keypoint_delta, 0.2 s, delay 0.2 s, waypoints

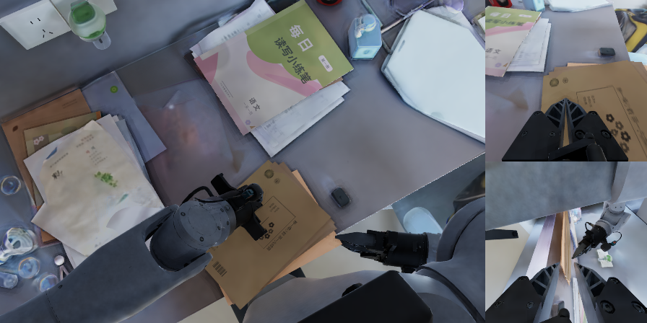R 195 797 24, -97 16 18, -12 -97 23, 21. L 32 814 115, 49 78 39, 62 1 -79, 0. Camera 837, 0 97 22, 100 0 0

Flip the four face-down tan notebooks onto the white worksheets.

R494490504500498502500498502 L499502497503502495497502502
